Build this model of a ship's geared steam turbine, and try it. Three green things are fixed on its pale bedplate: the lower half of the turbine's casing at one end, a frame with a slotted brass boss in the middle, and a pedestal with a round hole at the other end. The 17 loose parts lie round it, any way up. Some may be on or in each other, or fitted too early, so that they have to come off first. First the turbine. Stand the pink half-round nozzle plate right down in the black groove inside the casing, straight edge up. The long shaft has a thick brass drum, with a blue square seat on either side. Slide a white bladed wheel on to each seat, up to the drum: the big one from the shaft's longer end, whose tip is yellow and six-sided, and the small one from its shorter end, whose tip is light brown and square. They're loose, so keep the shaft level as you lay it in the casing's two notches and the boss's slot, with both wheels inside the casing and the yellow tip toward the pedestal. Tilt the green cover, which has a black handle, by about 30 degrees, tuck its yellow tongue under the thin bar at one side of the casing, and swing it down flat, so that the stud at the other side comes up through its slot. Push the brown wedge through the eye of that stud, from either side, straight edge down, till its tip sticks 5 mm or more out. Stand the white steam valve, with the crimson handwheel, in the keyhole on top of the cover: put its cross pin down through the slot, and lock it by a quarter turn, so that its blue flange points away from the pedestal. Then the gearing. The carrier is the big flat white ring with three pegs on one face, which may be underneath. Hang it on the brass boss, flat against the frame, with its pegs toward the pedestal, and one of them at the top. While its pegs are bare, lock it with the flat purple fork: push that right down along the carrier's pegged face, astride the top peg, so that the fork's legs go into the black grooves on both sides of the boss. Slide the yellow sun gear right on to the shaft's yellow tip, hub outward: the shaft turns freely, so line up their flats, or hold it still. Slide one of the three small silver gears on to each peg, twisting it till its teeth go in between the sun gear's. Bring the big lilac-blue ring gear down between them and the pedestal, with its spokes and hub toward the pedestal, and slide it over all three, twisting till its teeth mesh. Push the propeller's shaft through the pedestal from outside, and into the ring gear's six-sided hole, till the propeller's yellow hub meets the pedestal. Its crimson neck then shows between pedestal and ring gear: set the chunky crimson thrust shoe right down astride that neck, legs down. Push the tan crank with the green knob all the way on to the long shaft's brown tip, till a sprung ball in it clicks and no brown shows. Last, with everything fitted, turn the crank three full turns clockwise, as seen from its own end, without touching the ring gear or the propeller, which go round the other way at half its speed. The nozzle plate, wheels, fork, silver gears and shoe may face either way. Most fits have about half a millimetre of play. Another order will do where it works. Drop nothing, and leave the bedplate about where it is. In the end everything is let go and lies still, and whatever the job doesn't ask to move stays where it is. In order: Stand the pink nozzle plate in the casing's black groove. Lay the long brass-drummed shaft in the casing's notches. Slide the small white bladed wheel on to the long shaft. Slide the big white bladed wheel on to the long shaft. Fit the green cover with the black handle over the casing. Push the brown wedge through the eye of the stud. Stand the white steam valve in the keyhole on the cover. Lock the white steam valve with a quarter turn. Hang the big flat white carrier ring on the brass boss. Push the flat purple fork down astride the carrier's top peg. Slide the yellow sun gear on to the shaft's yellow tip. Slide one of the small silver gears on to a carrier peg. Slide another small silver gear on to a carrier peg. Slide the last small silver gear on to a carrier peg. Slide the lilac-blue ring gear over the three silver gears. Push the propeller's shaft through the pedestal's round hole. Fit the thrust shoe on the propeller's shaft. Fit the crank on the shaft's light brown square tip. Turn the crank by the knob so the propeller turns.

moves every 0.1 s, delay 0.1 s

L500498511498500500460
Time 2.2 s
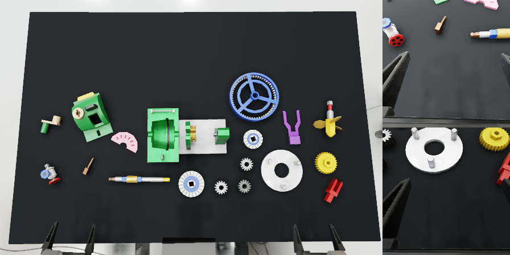C582 R585684208501544590600500499094 L419681210503545589600505494094

L500497522496500500460
L499499531493500500474
L499502535490499500493
L502503534490501499500
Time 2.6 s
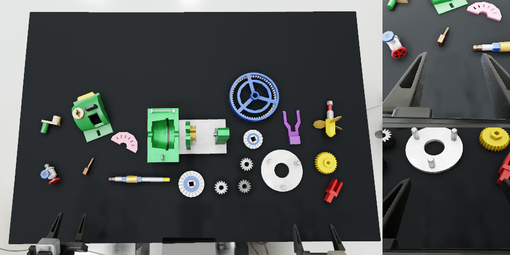C582 R585684208501544590600500499094 L419678217502545589600506495055

L500500535491500500500
L498498536492499500500
L496495539493498500500
L499498526495500500500
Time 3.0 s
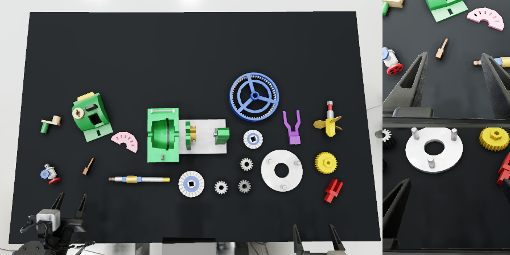C582 R585684208501544590600500499094 L419676232503554584600504494054

L499500526494500500500
L499501530492500500500
L499499538491500500500
L501502534489495497500
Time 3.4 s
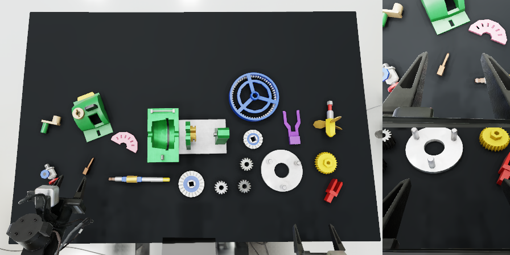C582 R585684208501544590600500499094 L419675242503559581600504494054

L503504529488490495500
L510508523489488494500
L514511518489487493500
L517515514488488493500
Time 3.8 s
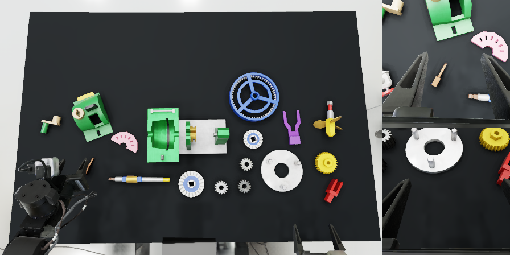C582 R585684208501544590600500499094 L420675254496570571600497509054

L517516514487488494500
L517517514487487494500
L518518513488487494500
L517519512488487494500
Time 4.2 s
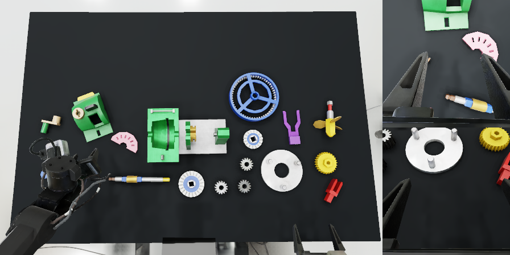C582 R585684208501544590600500499094 L425680259491581558595490530054

L517520512488487494500
L517520512488486494500
L518521511487487494500
L517522510487487494500
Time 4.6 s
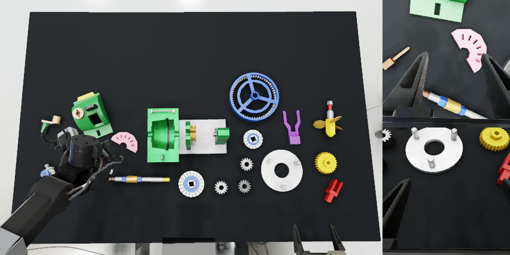C582 R585684208501544590600500499094 L432687264489590543585486550054

L517522510487486494500
L516522510487486494500
L515523510488486494500
L514524509488486494500
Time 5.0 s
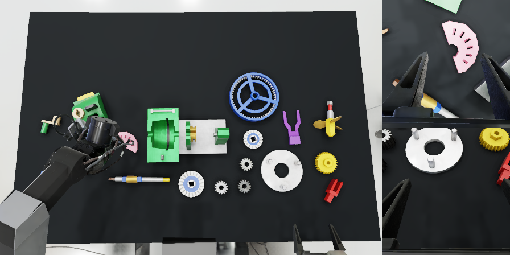C582 R585684208501544590600500499094 L438693268490596527572488569054

L513523508488486494500
L508516505492491496500
L506515504493492497500
L505514502492491496500
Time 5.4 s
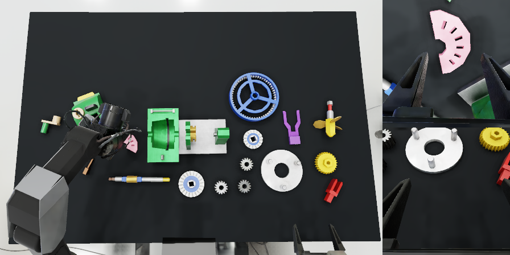C582 R585684208501544590600500499094 L442700270494599515561492579054

L505513504493491496500
L502511502494494498500
L501510501496496498500
L500508501497496498500
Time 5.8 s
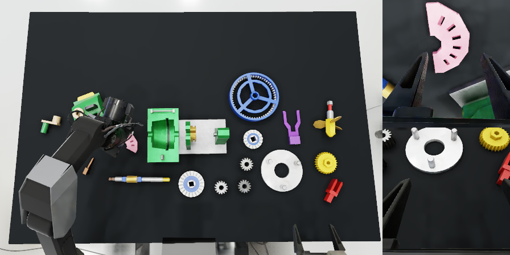C582 R585684208501544590600500499094 L445704271497600506552497586054

L499509500497496498500
L500509500497496498500
L500509500496495498500
L500507500497496499500
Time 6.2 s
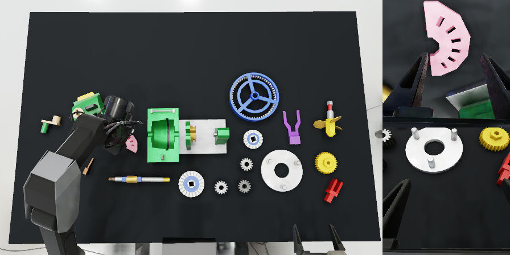C582 R585684208501544590600500499094 L445707271499600503548498588054

L498504500498498500500
L498502499
hold
hold
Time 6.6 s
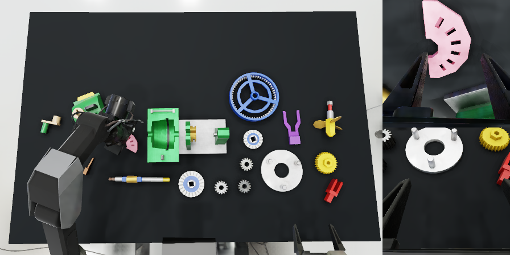C582 R585684208501544590600500499094 L446709272500600501546499589054

hold
hold
hold
hold
hold
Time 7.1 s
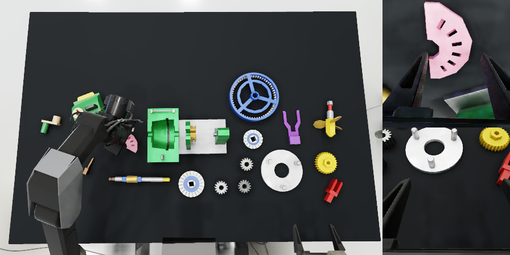C582 R585684208501544590600500499094 L445709271500600500545500589054

L501503500
L501506500
L501508499500501500500
L501507499
L501507499
L501508500
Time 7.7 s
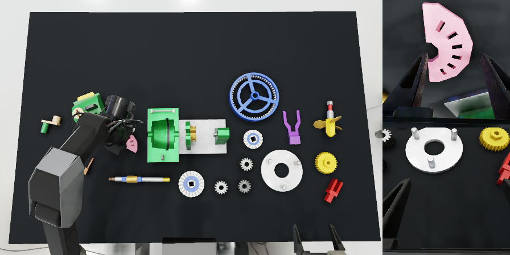C582 R585684208501544590600500499094 L445710272500600501545500589054

L501509499
L500506499
L500503499
hold
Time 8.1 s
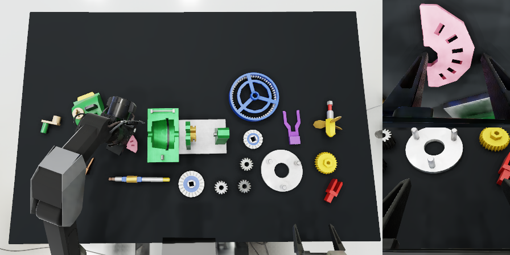C582 R585684208501544590600500499094 L446713271500600500545500589054

hold
L500500500500501500460
L500500500500501500460
L500500500500501500460
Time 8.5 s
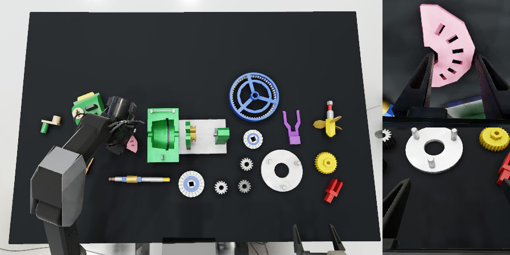C582 R585684208501544590600500499094 L446713271500600500546500589038

L500500500500501500466
L500500500500500500466
L500500500500500500466
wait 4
R500498511498500500460 L501486500
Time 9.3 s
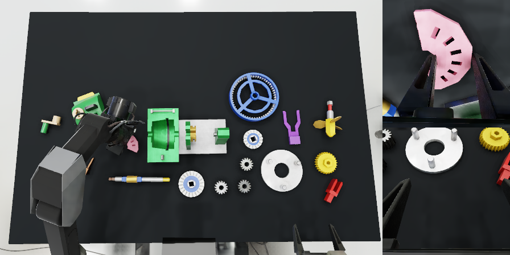C582 R585684208501544590600500499094 L446713271500600500546500589035

R500496522497500500460 L501472500
R500497531494500500460 L502462496502500498490
R500498535492500500460 L503459492503500496490
R500499536491500500471 L502458488502500496490
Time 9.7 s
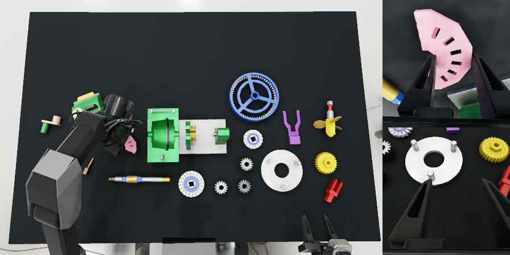C582 R585681215502545589600500498049 L445707270500600499546501589035

R500497537492500500487 L510461486501500494490
R502495537493500499500 L519465486502500491490
R503493538494501499500 L523466486502500490490
R503496526496502499500 L515475490501500493490
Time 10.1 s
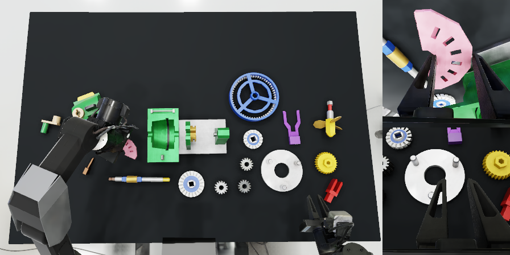C582 R585679231501554584600500499021 L450693265509600500545496589035

R500498526495500500500 L520480489500501492490
R498498530493499501500 L528481489500500489490
R500496538493500501500 L534478486500501487490
R500500525495500500500 L522483490501501492490
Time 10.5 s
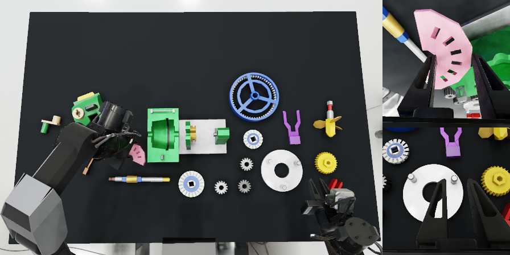C582 R585676242502559581600499498021 L458686260521598499544492589035

R499500517498497499500 L523486489500501492490
R497498514500494498500 L529486487499501489490
R498495517502493497500 L535484484499502487490
R500498512501496498500 L523488489499502492490
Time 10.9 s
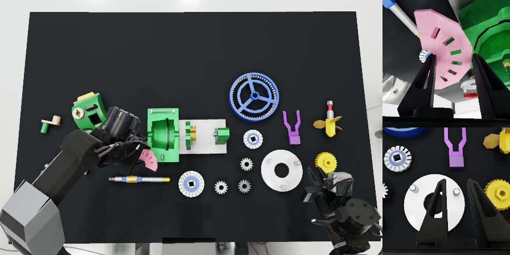C582 R584675249498561579600498504021 L469681256534594497543487589035

R498499506502494497500 L523488487498502491490
R494499502503490496500 L529488485497501488490
R493499501504490496500 L534486482497502486490
R490500500505489496500 L533487480496503487490
